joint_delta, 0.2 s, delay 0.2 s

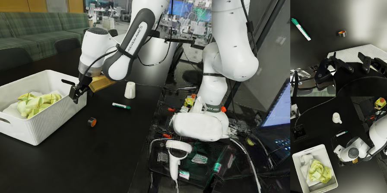R joints 28 23 -11 -130 -10 168 42, 574 173 153, 28 -1 -96, 22 97 5, 88. Camera 170 660 575, 18 -83 -53, -95 -29 14

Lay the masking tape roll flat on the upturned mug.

R566508445416432603498500
